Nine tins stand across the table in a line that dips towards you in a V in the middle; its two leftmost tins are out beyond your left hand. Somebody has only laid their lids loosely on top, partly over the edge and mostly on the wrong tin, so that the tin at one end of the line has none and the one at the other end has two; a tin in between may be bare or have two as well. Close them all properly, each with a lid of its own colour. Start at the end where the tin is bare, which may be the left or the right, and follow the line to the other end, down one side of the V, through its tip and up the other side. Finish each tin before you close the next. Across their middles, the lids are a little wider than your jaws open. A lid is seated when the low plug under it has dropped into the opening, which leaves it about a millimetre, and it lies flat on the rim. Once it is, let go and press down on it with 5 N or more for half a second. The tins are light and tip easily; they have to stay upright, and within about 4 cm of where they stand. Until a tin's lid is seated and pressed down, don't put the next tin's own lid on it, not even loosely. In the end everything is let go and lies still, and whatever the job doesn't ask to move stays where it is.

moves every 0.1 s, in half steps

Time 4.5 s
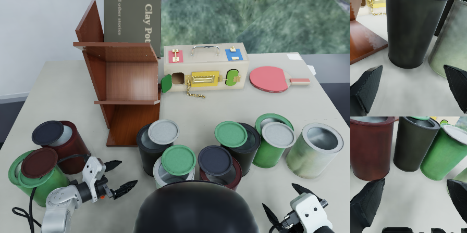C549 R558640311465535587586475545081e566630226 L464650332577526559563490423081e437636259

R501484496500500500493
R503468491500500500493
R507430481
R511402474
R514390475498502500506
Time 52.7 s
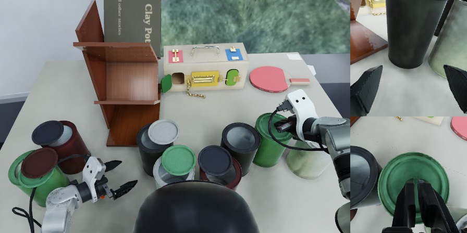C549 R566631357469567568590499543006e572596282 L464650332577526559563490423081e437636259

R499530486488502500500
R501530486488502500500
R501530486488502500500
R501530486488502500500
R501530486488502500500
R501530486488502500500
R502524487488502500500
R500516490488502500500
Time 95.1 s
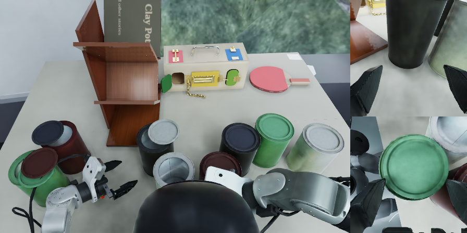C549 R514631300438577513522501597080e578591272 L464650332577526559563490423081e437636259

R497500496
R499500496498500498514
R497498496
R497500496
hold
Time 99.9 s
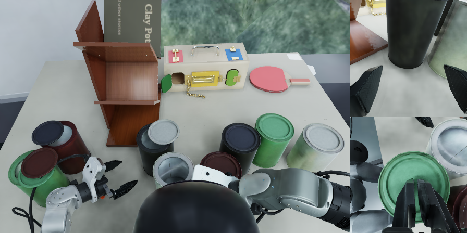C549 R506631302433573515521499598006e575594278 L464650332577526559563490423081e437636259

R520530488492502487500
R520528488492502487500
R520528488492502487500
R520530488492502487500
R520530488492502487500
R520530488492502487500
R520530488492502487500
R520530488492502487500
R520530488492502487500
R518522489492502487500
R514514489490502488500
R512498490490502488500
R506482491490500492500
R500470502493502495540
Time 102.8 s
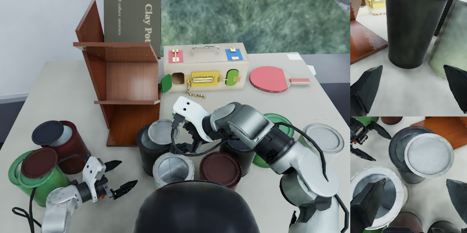C549 R498626343435572525540504591080e552592296 L464650332577526559563490423081e437636259

R492504536
R493504530506502499500
R494502523
R496498521504502499500
R494496513
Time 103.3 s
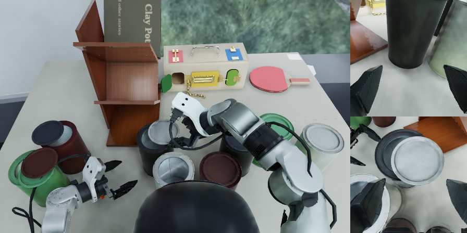C549 R497628348436571528543504590080e547593297 L464650332577526559563490423081e437636259

R494500509
R493504505
R492506503
R496506501
R496504501
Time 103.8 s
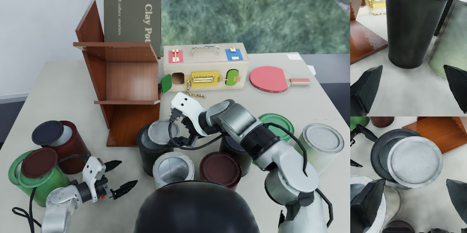C549 R496630349435571528543504590080e546594297 L464650332577526559563490423081e437636259

R494500501
R496498501
R496498501
R498496500
R498498500
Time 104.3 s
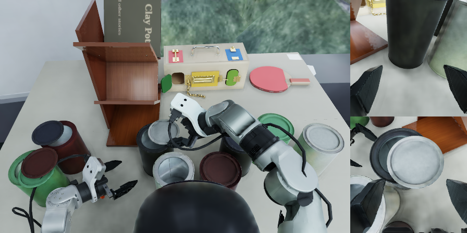C549 R496630349435571528543503590080e546594298 L464650332577526559563490423081e437636259

R496496499
R498496500
R498496500
hold
hold
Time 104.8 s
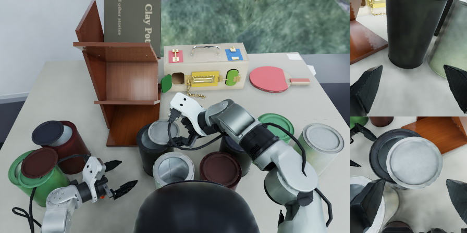C549 R496630350436571529543502590080e546594298 L464650332577526559563490423081e437636259

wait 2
R496504501
R492506501
R489508504
R489510506
R491510508
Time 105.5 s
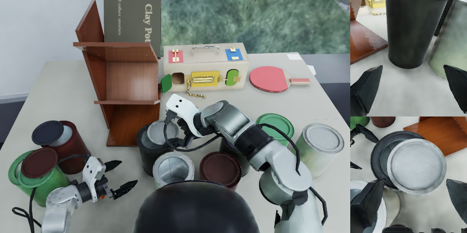C549 R493631350435571528542502591080e544594298 L464650332577526559563490423081e437636259

R491506508
R493504507
R495504505
R497506505
R497508505
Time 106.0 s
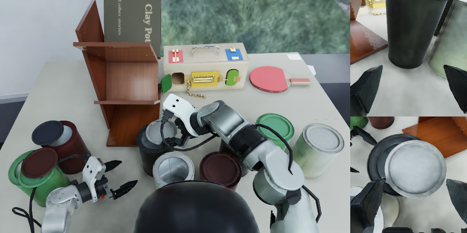C549 R492631351435571529542502591080e541595298 L464650332577526559563490423081e437636259

R496506503
R498504502
R498502502500500500495
R496502503502500500495
R498498502502500500495
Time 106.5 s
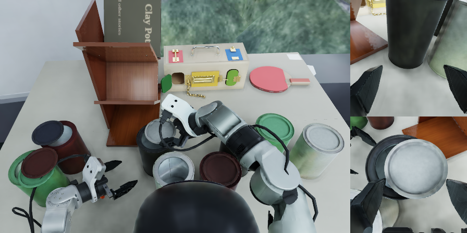C549 R491632351435571529542502591080e540595298 L464650332577526559563490423081e437636259

R498494502500500500506
R500486502
R502480500
R504478499
R504478499
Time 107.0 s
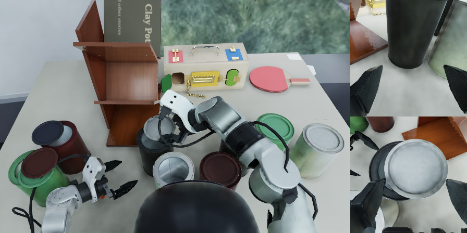C549 R490628352435571529542501591079e539593298 L464650332577526559563490423081e437636259

R504486499
R504496499
hold
R504502501
hold
hold
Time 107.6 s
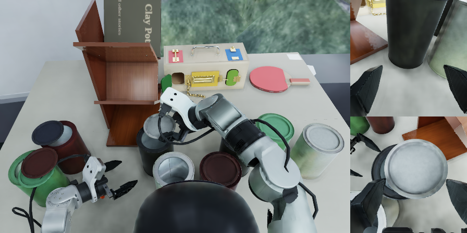C549 R490627352435571529542501591079e539592298 L464650332577526559563490423081e437636259

hold
hold
R506498487
R511494474
R519492448
R519490427
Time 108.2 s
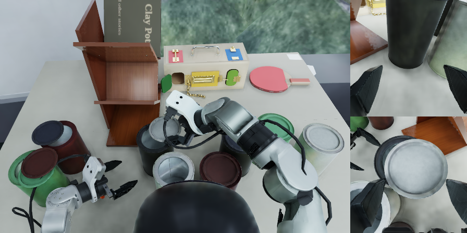C549 R495627348437572530544501590079e547592297 L464650332577526559563490423081e437636259

R516488430
R511488425499494504500
R514492422
R521494425
R516494428
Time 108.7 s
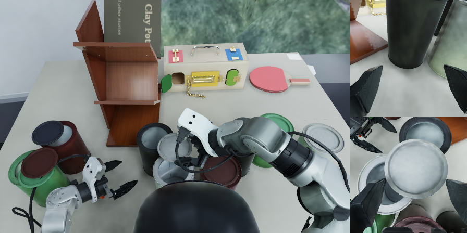C549 R501627334437572529543501590079e560594292 L464650332577526559563490423081e437636259

R513496437
R512498445
R508498456
R505496471
R504500477
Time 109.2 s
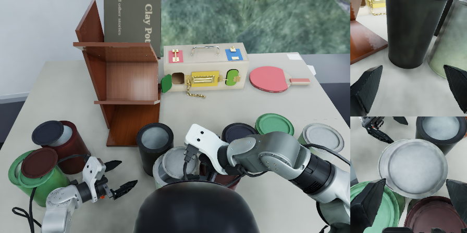C549 R504627323436572528542501591079e567596287 L464650332577526559563490423081e437636259

R503504481
R503506481
R501504486
R499504492
R494508499
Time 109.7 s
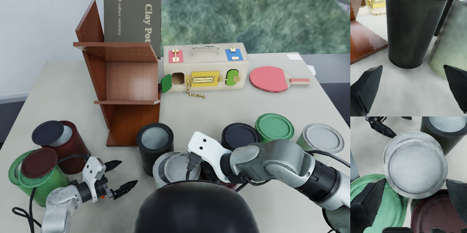C549 R505629320436572528542502591079e569597285 L464650332577526559563490423081e437636259

R494506501
R494504501
R498506502
R498504502
hold
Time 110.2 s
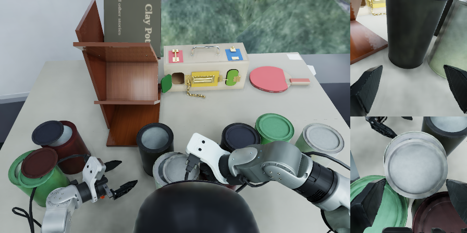C549 R505630320436571528541502591079e569598286 L464650332577526559563490423081e437636259

hold
hold
R491502506
R481502509
R479502510
R484502513
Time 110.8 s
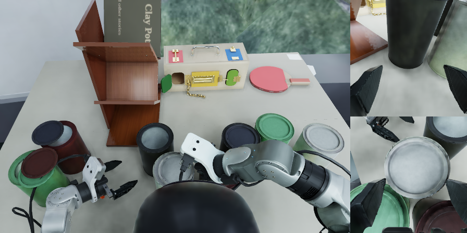C549 R501631321435571527540502591079e567599287 L464650332577526559563490423081e437636259

R492502510
R495502507
R497500505
R496500503
hold
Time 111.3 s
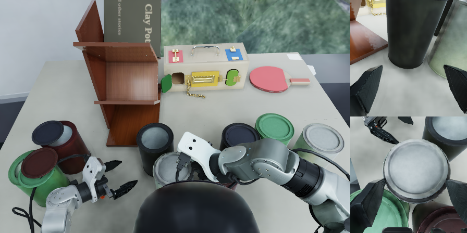C549 R500631322435571528541502591079e566599288 L464650332577526559563490423081e437636259

R500500502500502500514
hold
hold
hold
hold
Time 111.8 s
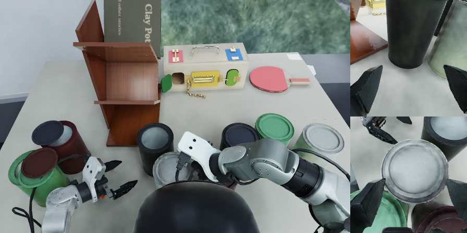C549 R500631322436571529542501591080e566599289 L464650332577526559563490423081e437636259

hold
R502498498
R506496497
R506488497
R504480499
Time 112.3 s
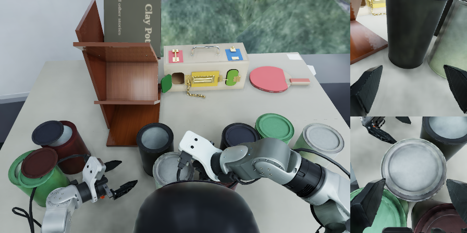C549 R501630322436571529542502591080e566599288 L464650332577526559563490423081e437636259

R500484500
R500492500
hold
hold
hold
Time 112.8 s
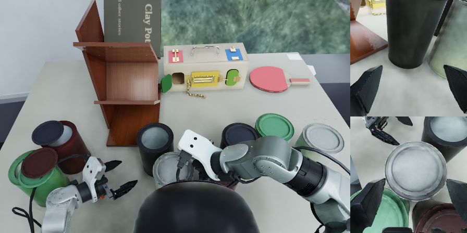C549 R501629321436571528542502591080e566598288 L464650332577526559563490423081e437636259

hold
R498496502500500500460
R496494503500500500460
R487494506500500500460
R479498508500500500460
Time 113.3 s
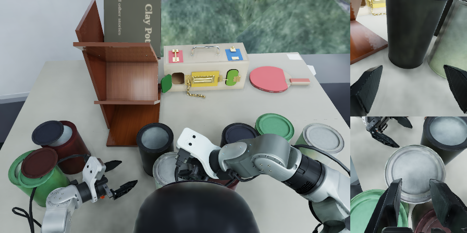C549 R499628322435571528541501591028e565597289 L464650332577526559563490423081e437636259

R475502511500500498472
R479508510500500498489
R487512508
R496516509
R497516509
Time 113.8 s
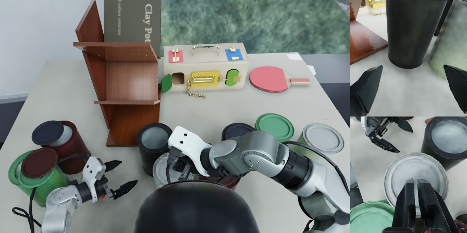C549 R496628323435571528541501591006e561598291 L464650332577526559563490423081e437636259

R496518509
R495516507
R496512509
R504510509
R510510510
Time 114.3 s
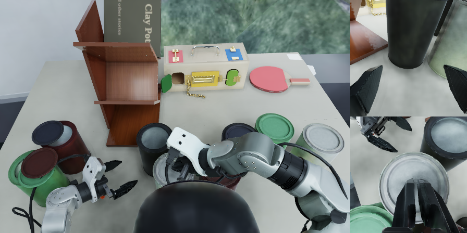C549 R495631325435571528541502591006e561599292 L464650332577526559563490423081e437636259

R502510502
R495512493
R490514488
R495518485
R503522485
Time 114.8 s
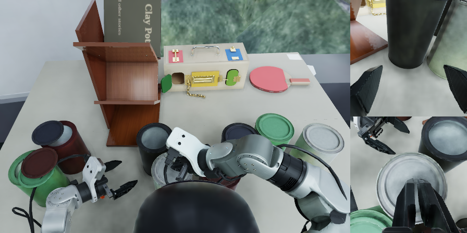C549 R494631326435569531543500590006e561600292 L464650332577526559563490423081e437636259

R508524488495498497500
R514526489495498495500
R519528491495498493500
R519530491495498493500
R517528491495500493500
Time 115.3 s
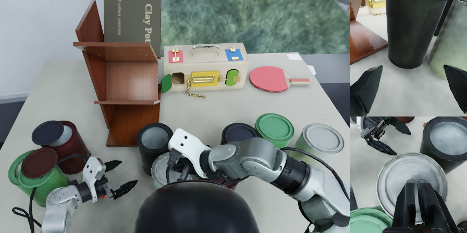C549 R494631325433567531542500591006e562601291 L464650332577526559563490423081e437636259

R515528493494500491500
R515528493492500491500
R515528493492500489500
R515528491492500489500
R513528492494500489500
